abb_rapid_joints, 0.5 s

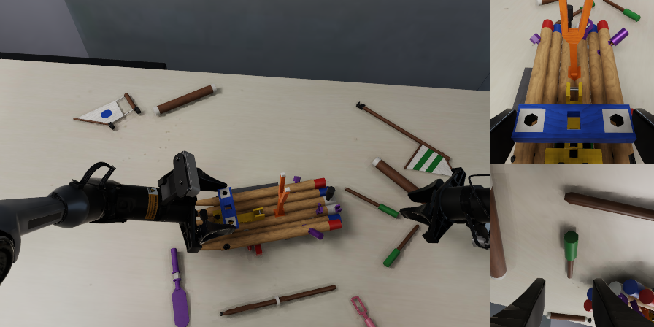R joints -19 115 -59 52 53 56, 368 -319 65, 30 54 -78, -88 48 0, 34. L joints -21 101 -42 80 -51 -42, 308 45 99, 27 -83 -50, -95 -31 1, 83. Camera -8 -31 734, 55 6 -83, 10 -99 0
T_ROB_R: MoveAbsJ [-19.0,114.6,-59.0,51.8,52.5,56.0], vmax, fine, tool0;
T_ROB_R: g_MoveTo 34.2;
T_ROB_L: MoveAbsJ [-20.5,100.5,-42.3,80.0,-50.6,-41.5], vmax, fine, tool0;
T_ROB_L: g_MoveTo 83.1;

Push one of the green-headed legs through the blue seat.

T_ROB_R: g_MoveTo 34.8;
T_ROB_L: MoveAbsJ [-21.0,101.7,-42.4,78.7,-50.5,-40.0], vmax, fine, tool0;
T_ROB_L: g_MoveTo 42.7;
